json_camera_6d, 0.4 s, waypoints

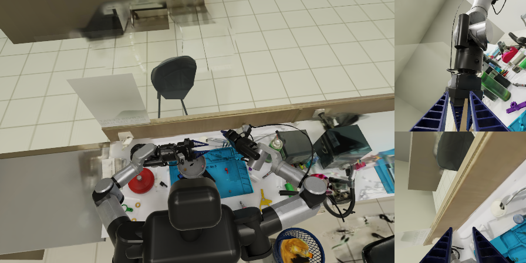R 145 9 1245, -45 -42 79, 48 63 61, 29. L 49 81 1086, 98 -11 -14, 15 92 36, 32. Camera 1323, -2 -51 -86
{"right": {"position": [0.145, 0.009, 1.245], "rotation": [0.751, -0.656, 0.079, 0.484, 0.627, 0.611], "gripper": 0.029}, "left": {"position": [0.049, 0.081, 1.086], "rotation": [-0.092, 0.378, -0.921, 0.154, 0.919, 0.362], "gripper": 0.032}}

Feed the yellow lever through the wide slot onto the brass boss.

{"right": {"position": [0.161, 0.043, 1.228], "rotation": [0.923, -0.314, 0.224, 0.225, 0.909, 0.350], "gripper": 0.030}, "left": {"position": [0.049, 0.081, 1.086], "rotation": [-0.092, 0.378, -0.921, 0.154, 0.919, 0.362], "gripper": 0.032}}
